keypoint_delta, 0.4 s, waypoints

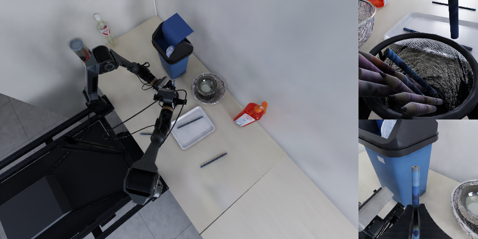R -33 686 348, 17 31 93, 98 3 -19, 7. L -56 844 372, 72 41 -56, -61 0 -79, 86. Camera 911, 0 97 26, 100 0 0

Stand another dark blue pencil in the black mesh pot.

R493540518501479506488478510 L500500500510500513490500487
